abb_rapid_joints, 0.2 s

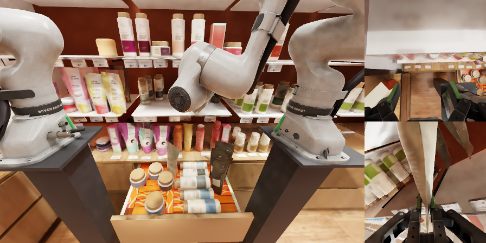R joints 116 24 -17 -137 -50 85 16, 181 -171 731, 87 -49 -6, 43 70 57, 18. L joints 27 -86 32 -157 15 97 39, 137 683 956, 49 -1 -87, 1 -100 2, 91. Camera -427 -3 851, 89 -3 -46, -2 -100 1
T_ROB_R: MoveAbsJ [115.6,23.6,-17.0,-136.6,-49.6,85.1,16.3], vmax, fine, tool0;
T_ROB_R: g_MoveTo 18.3;
T_ROB_L: MoveAbsJ [26.7,-86.3,32.3,-157.0,15.2,97.0,38.6], vmax, fine, tool0;
T_ROB_L: g_MoveTo 90.8;

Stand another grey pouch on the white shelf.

T_ROB_R: MoveAbsJ [113.0,19.1,-19.3,-143.1,-56.0,89.4,13.3], vmax, fine, tool0;
T_ROB_R: g_MoveTo 0.0;
